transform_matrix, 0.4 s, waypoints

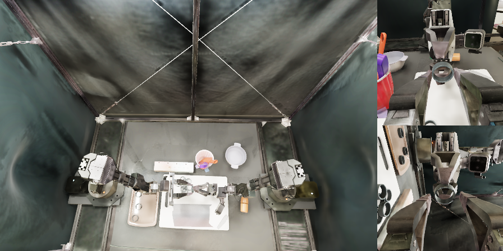R -22 -15 149, -1 100 0, 0 0 100, 43. L -25 5 150, 0 -100 -2, -100 0 0, 31. Camera -219 15 1234, 45 1 -89, 2 -100 0
right matrix: -1.000 -0.002 -0.007 -0.022 -0.007 0.002 1.000 -0.015 -0.002 1.000 -0.002 0.149; gripper: 0.043
left matrix: -0.002 -1.000 0.002 -0.025 -0.022 -0.001 -1.000 0.005 1.000 -0.002 -0.022 0.150; gripper: 0.031

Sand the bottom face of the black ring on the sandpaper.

right matrix: -1.000 0.012 -0.009 -0.023 -0.009 0.010 1.000 -0.037 0.012 1.000 -0.010 0.148
left matrix: -0.017 -1.000 -0.006 -0.027 -0.030 0.006 -1.000 0.005 0.999 -0.017 -0.030 0.150; gripper: 0.014
